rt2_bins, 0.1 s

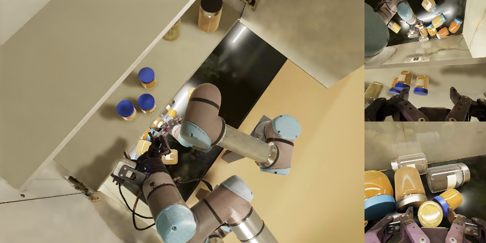R 491 6 60, 55 -15 -82, -26 -97 0, 76. L 402 216 717, 73 -30 -62, 30 95 -11, 88. Camera 233 227 1420, 14 -20 -97, -81 -59 0

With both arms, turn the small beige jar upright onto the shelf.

0 128 128 129 128 128 128 33 128 125 132 127 123 125 0
